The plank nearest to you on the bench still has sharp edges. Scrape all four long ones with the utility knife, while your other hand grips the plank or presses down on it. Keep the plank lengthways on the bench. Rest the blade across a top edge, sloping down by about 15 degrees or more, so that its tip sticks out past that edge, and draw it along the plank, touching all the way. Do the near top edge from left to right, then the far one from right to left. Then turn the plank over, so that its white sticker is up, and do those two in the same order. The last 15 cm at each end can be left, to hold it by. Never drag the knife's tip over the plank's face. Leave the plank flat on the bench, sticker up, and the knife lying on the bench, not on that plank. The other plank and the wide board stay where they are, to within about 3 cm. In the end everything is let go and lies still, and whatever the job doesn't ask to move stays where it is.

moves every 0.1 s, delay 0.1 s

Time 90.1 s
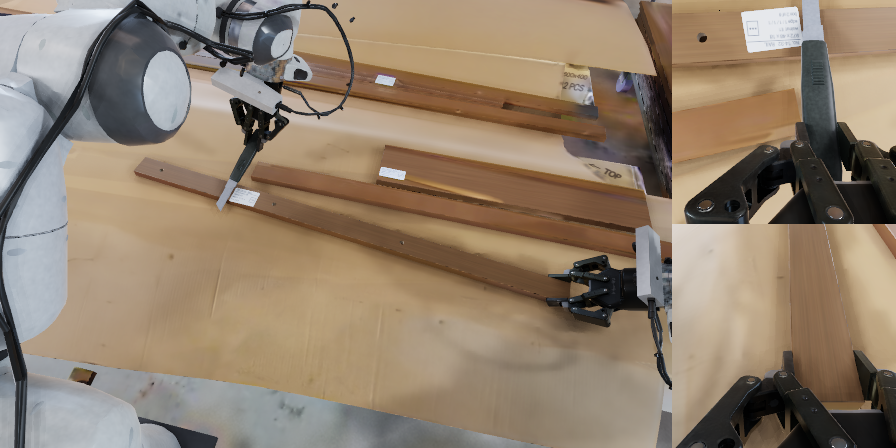C555 R604689345424558528535500594049e644555257 L458673426475595480411485543027e440561334

L545500482503493497490
L545500483502493497490
L545500483502492497490
L545500483502492497490
L545499483502492497490
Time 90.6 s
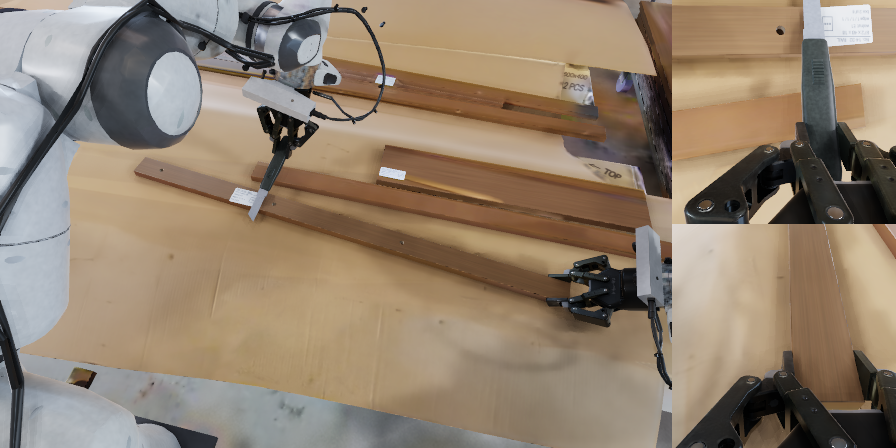C555 R604689345424558528535500594049e644555257 L474673420479596480408488538027e445560332

L545499483501493497490
L545499483501493497490
L544499483501492497490
L544499484502492497490
L545499484502492497490
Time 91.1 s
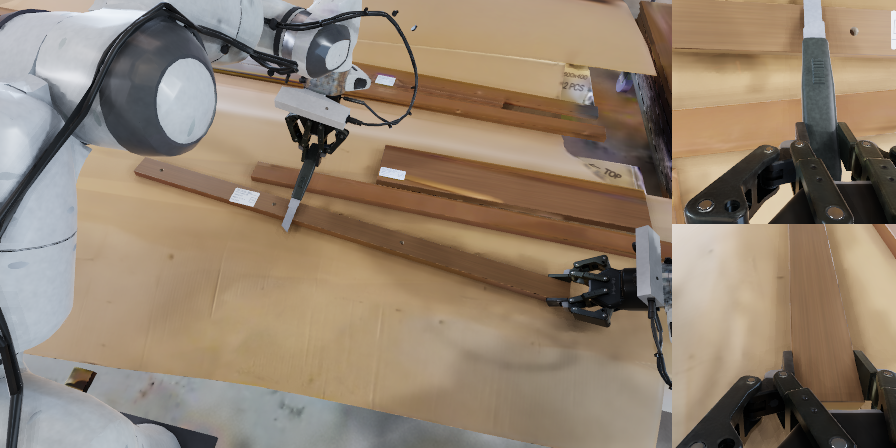C555 R604689345424558528535500594049e644555257 L491673413484597480406491533027e449559331

L545499483502492497490
L545499483502492497490
L545500483502492497490
L545500483502492497490
L545500483502492496490
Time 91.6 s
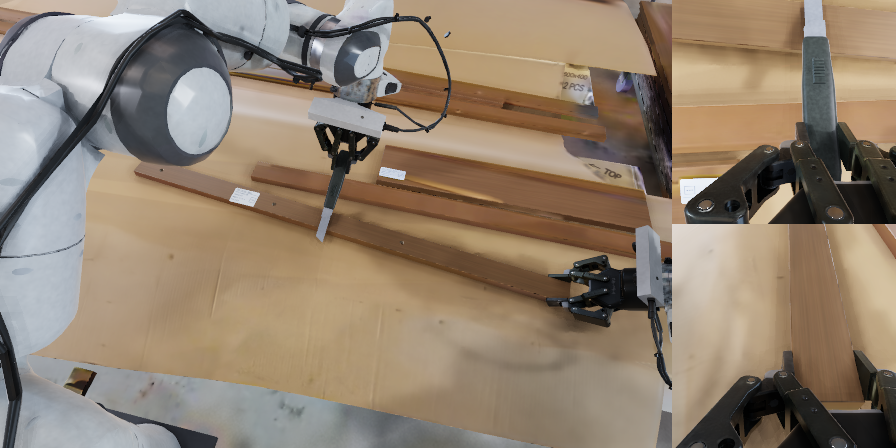C555 R604689345424558528535500594049e644555257 L507672407488597481404494527027e453559329

L545501483502492496490
L545501483502492496490e514503494
L545501483502492496490e515504494
L545501484503492497490
L544501485503492497490
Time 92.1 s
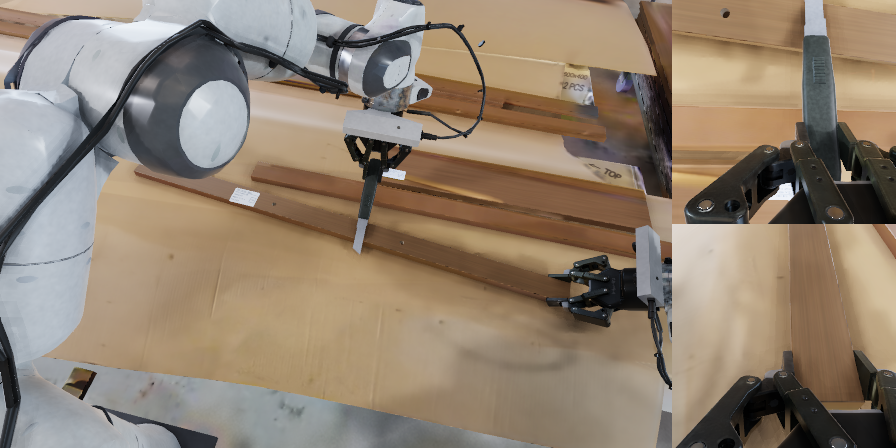C555 R604689345424558528535500594049e644555257 L524672400494598482402498522027e458559326

L544501486503492497490
L544501487503492497490
L544502488503492497490
L546502489503492497490
L548502489502492497490
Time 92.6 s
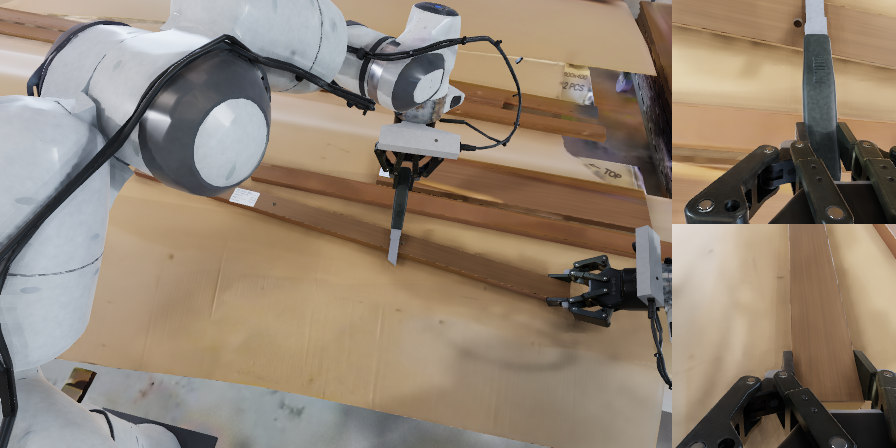C555 R604689345424558528535500594049e644555257 L539671394498599486401500516027e463559323

L549502490502492496490
L551503491502491496490
L552504492501491496490
L553506491501491496490
L554507491500492496490
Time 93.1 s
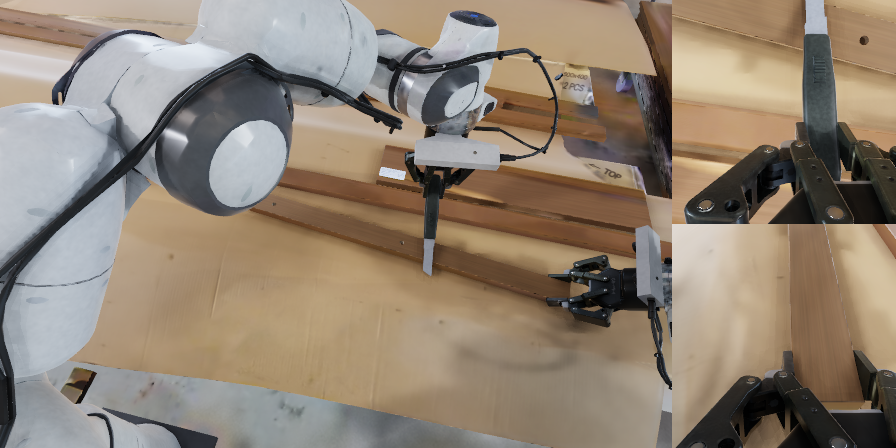C555 R604689345424558528535500594049e644555257 L554670387502599489401503510027e469561320

L554507490500492495490
L554507490500491495490
L554507490500491495490
L554507489500491495490
L552507490500491496490
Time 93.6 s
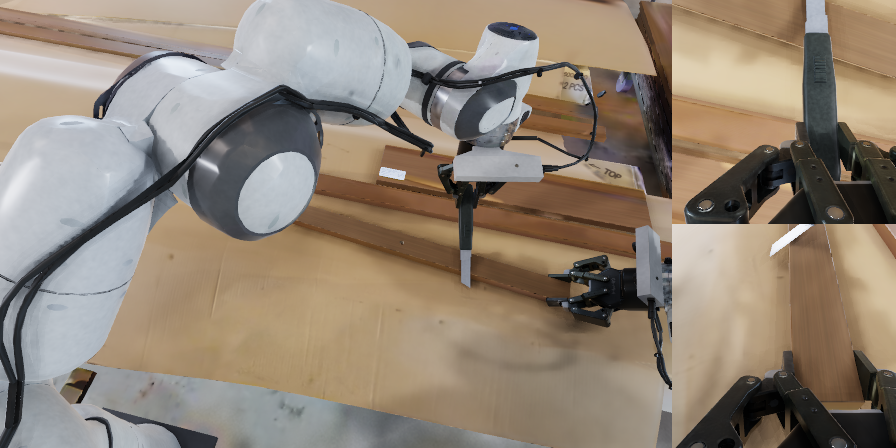C555 R604689345424558528535500594049e644555257 L569670381506599491400507505027e475566318

L550507491500492496490
L542503493499493497490
L535498495499494497490
L523487495499495498490
L513476493498495499490
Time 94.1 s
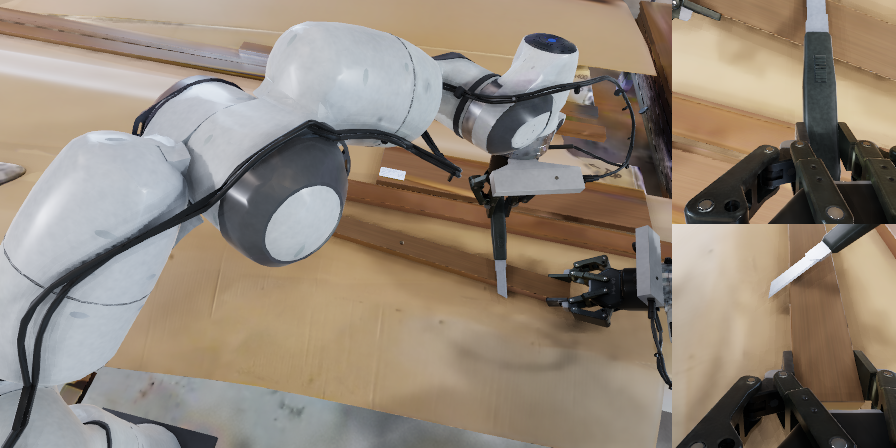C555 R604689345424558528535500594049e644555257 L582669376510599493401510501027e480569316

L507479495498496500490
L503484497498496500490
L502491499498496501490
L502497499498496501490
L502500499497496501490
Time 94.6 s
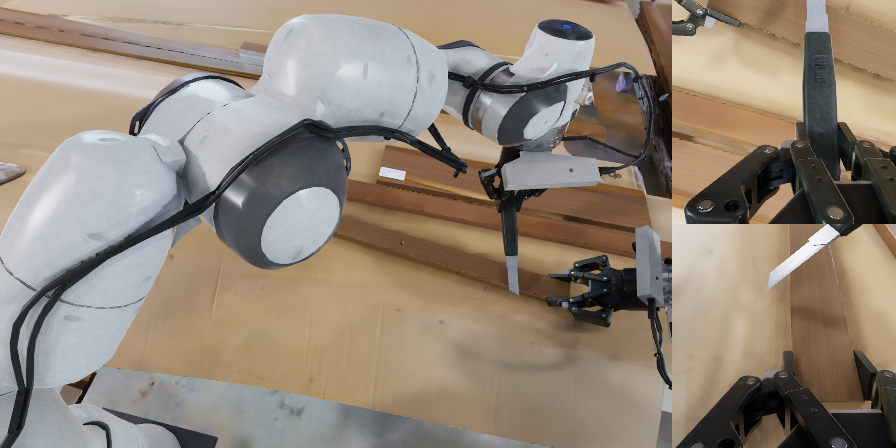C555 R604689345424558528535500594049e644555257 L583664375511599494401511501027e480568315

L502500499498496501490
L503500500498497500490
L504500502
L503501503
L502503504
